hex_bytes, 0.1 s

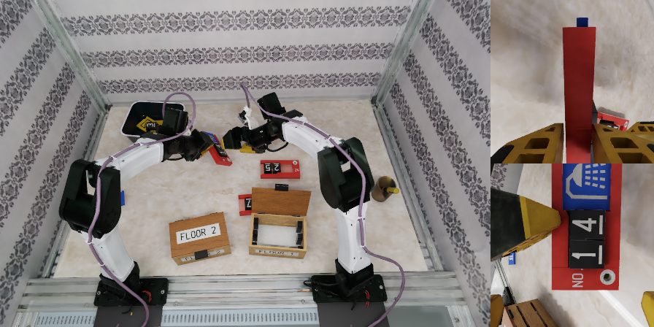R -58 758 572, -81 59 4, 55 73 40, 90. L -147 781 597, 49 72 49, 68 -67 31, 16. Camera 893, -2 83 56, 100 3 0

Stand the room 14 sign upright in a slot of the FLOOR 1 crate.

80080080080080080006A800800800800800800F05
